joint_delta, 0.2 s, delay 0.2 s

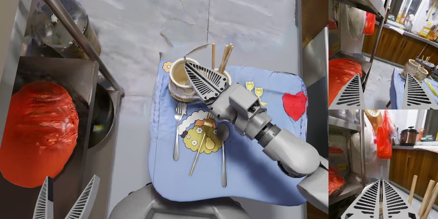R joints -5 -52 -86 -88 60 22 5, 639 9 183, 65 75 -15, 75 -66 0, 4. L joints 126 -17 -9 -163 -16 23 -14, 333 257 230, 92 -1 -38, 11 -95 30, 119. Camera 374 3 857, 22 9 -97, 9 -99 -7

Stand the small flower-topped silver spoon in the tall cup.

R491510497517493513505496
